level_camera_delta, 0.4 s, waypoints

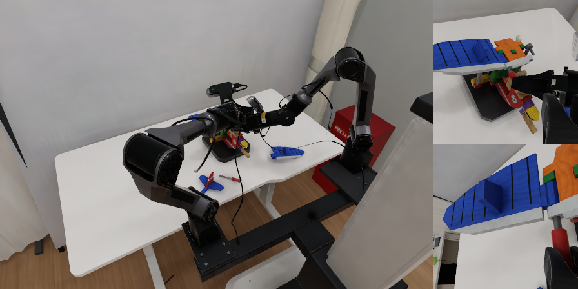R 63 663 816, -84 47 27, 53 79 30, 12. L 48 521 717, 11 55 83, 98 -21 2, 17. Camera 840, 0 68 73, 100 0 0

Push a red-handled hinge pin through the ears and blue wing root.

R494500506490500518488 L501501500499499501499
